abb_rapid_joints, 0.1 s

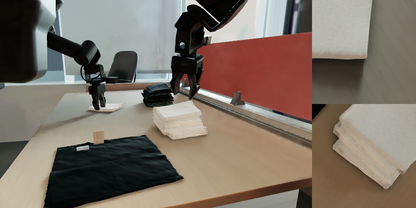R joints -77 -33 81 -89 -118 69 -32, 431 -47 186, 5 31 -95, 67 -71 -19, 46. L joints 57 59 28 -118 16 55 -33, 181 517 29, 9 3 -100, -56 -82 -7, 47. Camera 163 -649 296, 27 94 -22, 96 -28 0
T_ROB_R: MoveAbsJ [-77.5,-32.9,80.9,-88.7,-118.3,69.1,-32.5], vmax, fine, tool0;
T_ROB_R: g_MoveTo 45.5;
T_ROB_L: MoveAbsJ [56.9,59.0,27.6,-117.9,15.7,54.9,-32.6], vmax, fine, tool0;
T_ROB_L: g_MoveTo 47.1;

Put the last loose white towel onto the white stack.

T_ROB_R: MoveAbsJ [-78.6,-37.6,79.1,-96.3,-104.6,75.1,-18.1], vmax, fine, tool0;
T_ROB_R: g_MoveTo 45.8;
T_ROB_L: MoveAbsJ [56.4,59.3,27.1,-117.6,15.9,54.8,-32.7], vmax, fine, tool0;
T_ROB_L: g_MoveTo 3.0;
